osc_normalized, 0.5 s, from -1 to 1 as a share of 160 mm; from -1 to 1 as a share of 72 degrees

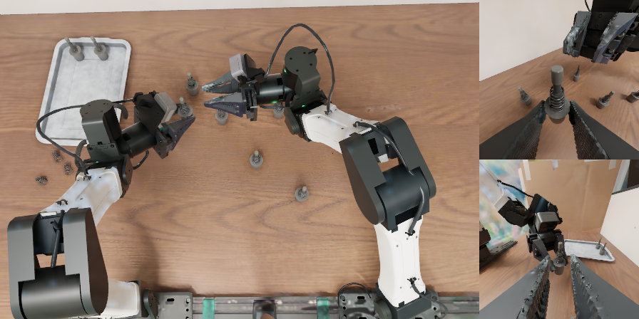R 399 102 197, -11 99 1, 99 11 2, 31. L 387 161 141, 60 -73 -33, -77 -63 1, 26. Camera 24 24 895, 33 3 -94, -1 -100 -3

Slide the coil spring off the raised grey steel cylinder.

[0.002, 0.000, -0.004, 0.000, 0.000, 0.000, 0.35, 0.000, 0.001, -0.006, -0.002, 0.003, 0.002, 0.67]
